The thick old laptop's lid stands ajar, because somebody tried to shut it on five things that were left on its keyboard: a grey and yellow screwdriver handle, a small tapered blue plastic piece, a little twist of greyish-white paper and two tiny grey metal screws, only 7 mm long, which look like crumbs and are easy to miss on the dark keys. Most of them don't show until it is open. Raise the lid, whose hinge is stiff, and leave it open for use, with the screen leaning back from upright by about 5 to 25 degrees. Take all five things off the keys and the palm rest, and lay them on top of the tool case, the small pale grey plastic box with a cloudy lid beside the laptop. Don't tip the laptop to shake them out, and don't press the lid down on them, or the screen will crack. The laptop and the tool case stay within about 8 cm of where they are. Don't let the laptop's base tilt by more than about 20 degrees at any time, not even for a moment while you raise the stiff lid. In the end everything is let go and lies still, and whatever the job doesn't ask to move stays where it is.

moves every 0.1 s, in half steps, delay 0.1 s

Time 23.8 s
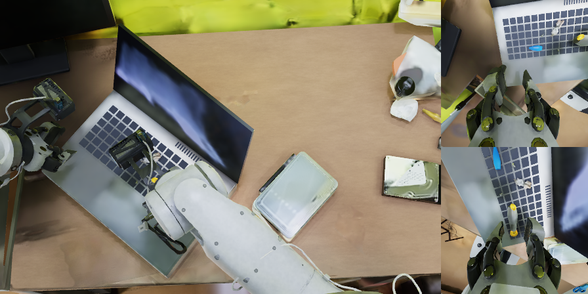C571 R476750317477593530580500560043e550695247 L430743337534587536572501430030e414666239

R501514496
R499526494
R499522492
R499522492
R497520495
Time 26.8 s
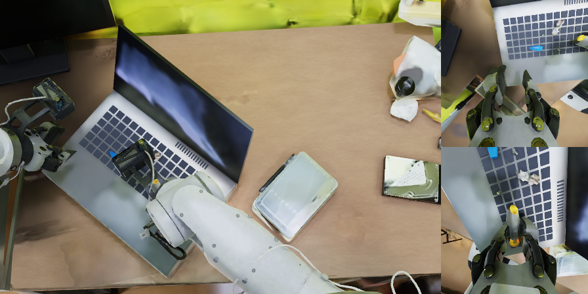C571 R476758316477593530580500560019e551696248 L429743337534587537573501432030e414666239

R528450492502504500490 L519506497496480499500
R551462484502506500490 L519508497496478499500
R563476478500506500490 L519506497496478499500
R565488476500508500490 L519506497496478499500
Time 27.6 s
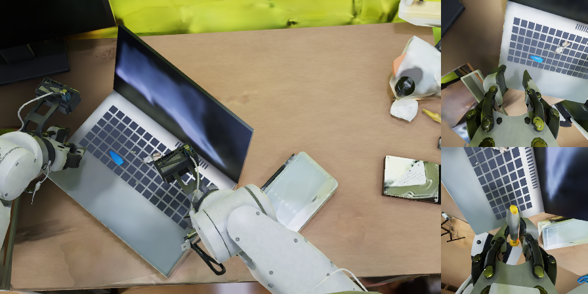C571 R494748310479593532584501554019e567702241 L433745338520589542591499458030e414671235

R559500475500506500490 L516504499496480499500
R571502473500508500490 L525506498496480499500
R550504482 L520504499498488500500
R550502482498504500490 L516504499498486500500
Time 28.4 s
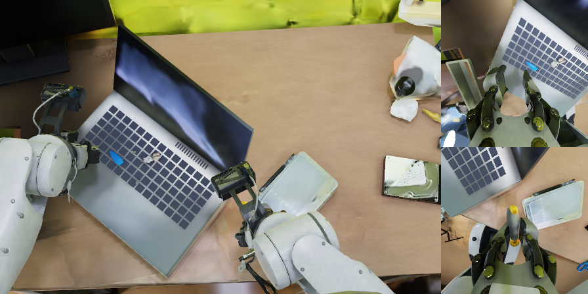C571 R517749301482593533589500546019e587703230 L439747337508590542599498486030e419675235

R565500497500508500490 L514506500498478500500
R580502497500512498490 L523506498496478499500
R553502497500508498490 L518504499496488499500
R544502514500508500490 L518504499498486500500
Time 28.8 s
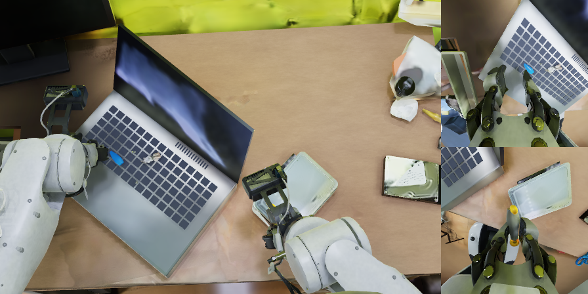C571 R529749300485593534591500541019e597701227 L441748337502591542600498500030e422676236

R551502535500512500490e530486515 L512506500498478500500
R563504547500516498490e533484522 L523508498496478497500
R543500534502510498490 L514504498496486499500
R525500545502508498490 L514506498496486499500
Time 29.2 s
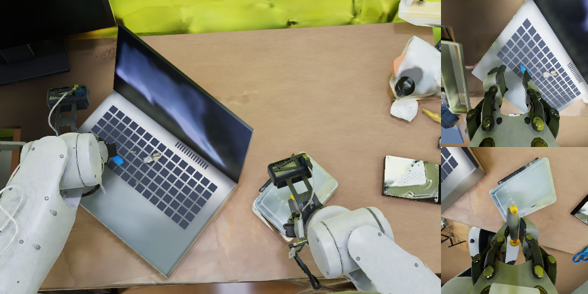C571 R539749305487593534594501534019e601699229 L443749337497592540599498514030e425677237

R516504560500510500490 L512506500498480500500
R520502576502512500490 L520506499496478499500
R509498552502508500490e501490541 L514506500498486500500
R507512544500506500490e502490537 L514504500498486500500
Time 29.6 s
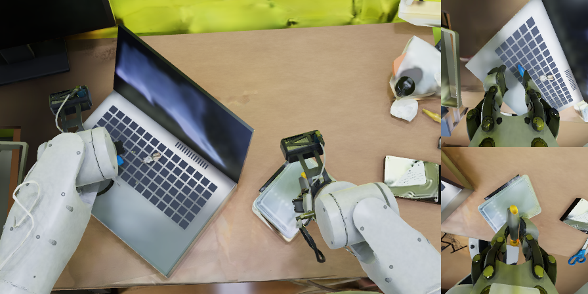C571 R543750316490593535596500527019e600699234 L445751337491592537596498527030e430678239

R511524544500506498490 L510506500498480500500
R511526540500506500490 L518506501498482500500
R503520531502504502490 L514504502498486500500
R502512523 L510502504498492500500
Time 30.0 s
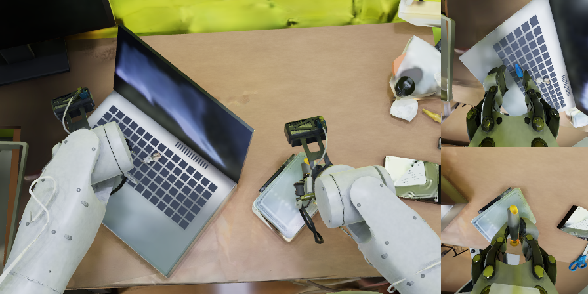C571 R545755324492593536597500523019e599698239 L447752337486593534592499540030e434678241

R498514510e502496512 L508504503498490500500e528506505
R497516506e504494511 L508506501498486500500e532508503
R502518502 L515510496496486497500
R502514502 L511508496498488498500
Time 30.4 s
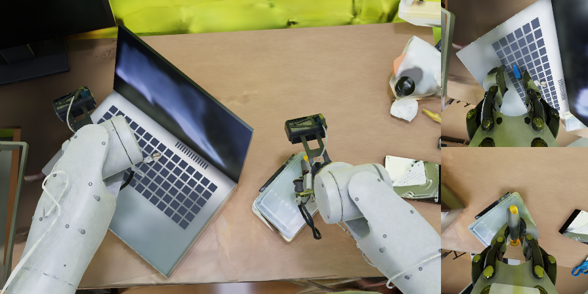C571 R545758325491593536597500523019e599698240 L448753337483593532588500547030e439679242

R500514502 L508504501500488500500
R496510501 L506504501500494500500
R496504499 L506508501498494500500
R494500499 L502510500498490500500
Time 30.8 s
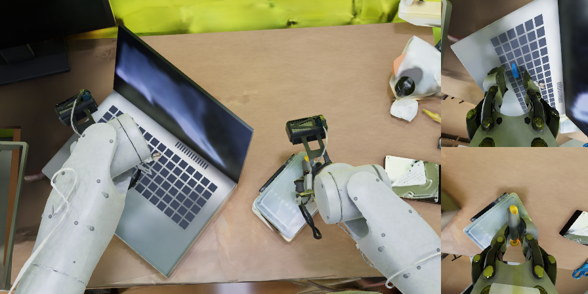C571 R546760326492593537597500522019e599698240 L449754337481594530585500553030e442679243

R494500499 L506508501498492498500e528504503
R494500499 L504504501e518506499
R494500499e505496507 L509506495
Re505496507 L505504497
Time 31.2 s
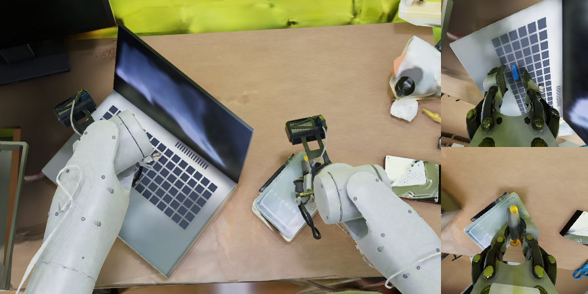C571 R545760326491593537597500522019e599698240 L449755337480594528582500557030e445679244

L504502499
R504500501 L504500499
L506500499
L504500501
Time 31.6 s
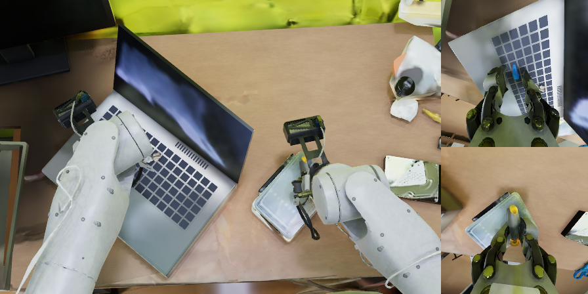C571 R545760326491593537597500523019e599697241 L449755337480594528582500557030e445679244

hold
hold
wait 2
R500500500500502500515 L500506502
R500500500500502500515 L501510504
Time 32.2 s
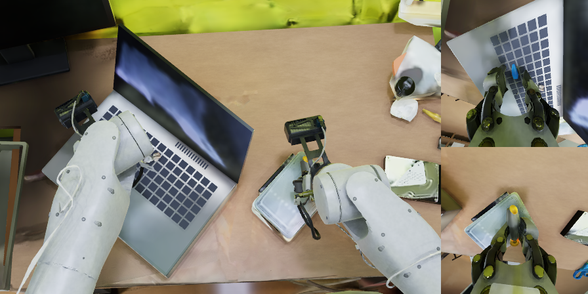C571 R545760326491593537597500522020e599697241 L450756337481594528582500557030e446679244

R498500500500500500512 L501510504
L500508502
L498508500
L500508500
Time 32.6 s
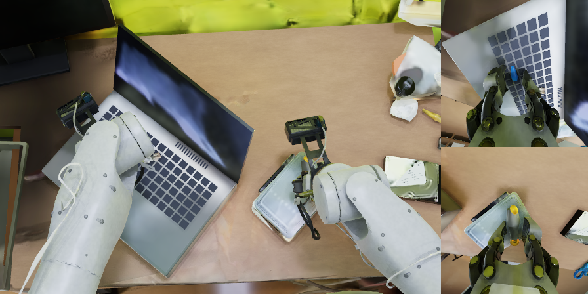C571 R545760326492593537598500522032e599697241 L450758337481594528582500557030e447679245

L500506500e516504499
L500504500e516504499
Re507494509 L505508497
Re509494510 L501508496
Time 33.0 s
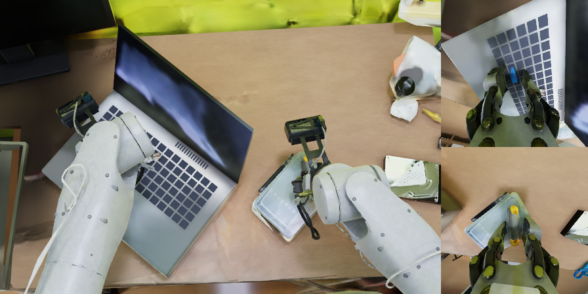C571 R545760326491593537598500522032e599697241 L450758338481594528582500557030e449679244

R506500503 L498506500
L500506500
L500504500
R500500500 L500500500
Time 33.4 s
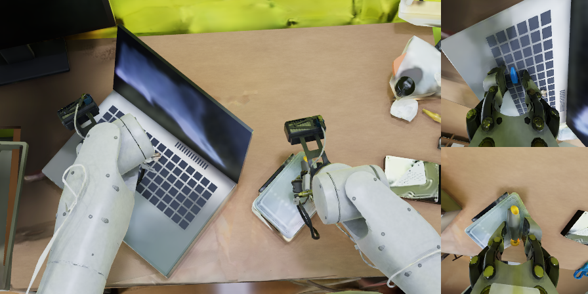C571 R545760326492593537598500522032e600697242 L450760337481594528582500557031e450679245

hold
hold
hold
hold
R502480500 L500500500500500500469
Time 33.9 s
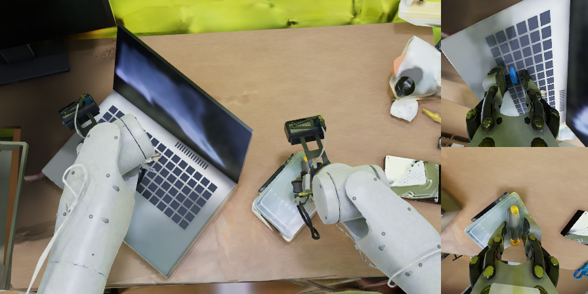C571 R545760326492593537598500522032e601696242 L450760337481594528582500557031e450679245

R502460500 L500500500500500500469
R515440509504498501500 L500500500500500500481
R528434513 L500500500500500500488
R531446511 L500500500500500500488
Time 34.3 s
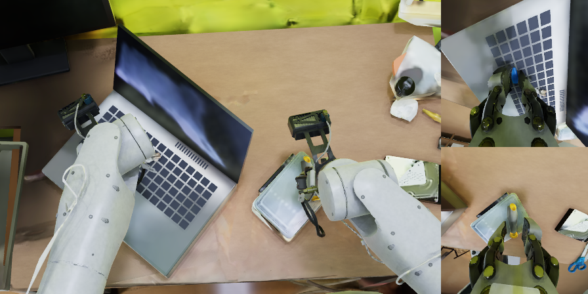C571 R547752326491593537597500522032e604694243 L450760337481594528582500557012e449679244

R550450518506496501500 L502480498500508500488
R571446524508494501500e565460497 L505458497500516500490
R583452524508498499500e568456493 L516458490502522502490
R576460521508496499500 L530470479502526502490e484528465
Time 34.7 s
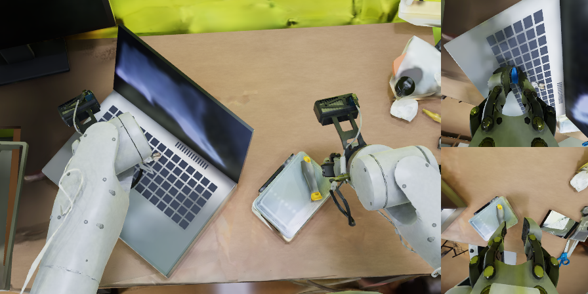C571 R557741330489591540597501525032e612689243 L451755337483594529586500551012e446681242

R562468515506496499500 L537480474500526500490e492528466
R562468515504498499500 L544490469500524498490
R562466517504496501500 L547494463502526500490
R562468517506496501500 L551500460500526500490
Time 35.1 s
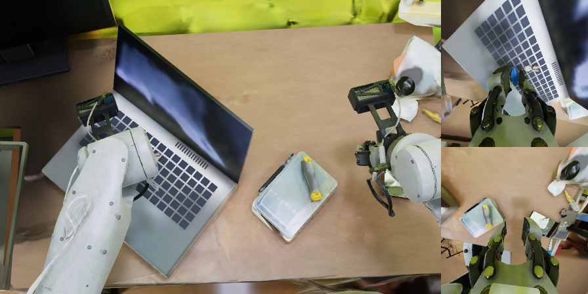C571 R570734334487589543596501528032e621683241 L459751331489594532594500533012e443685236

R560470514506498499500e538464488 L551502460500526500490
R557472514504498499500e534464490 L555500461502528500490
R551474513504498499500 L551502462500524500490
R539482509 L551502462500524500490
